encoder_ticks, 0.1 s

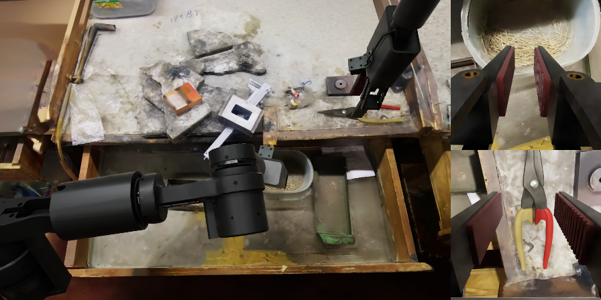R joints -25 66 87 -49 31 108 -72, 656 -269 63, 6 0 -100, 100 -4 6, 47. L joints 13 103 -35 -53 -44 79 -70, 506 -90 -35, 29 -20 -93, -21 -97 15, 18. Camera 232 -34 656, 45 7 -89, 6 -100 -4
1767,2803,3032,1494,2398,3276,1229,47,2196,3214,1655,1441,1550,2945,1255,18

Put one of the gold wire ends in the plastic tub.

1767,2803,3032,1494,2398,3276,1229,48,2195,3252,1593,1525,1603,2918,1307,10
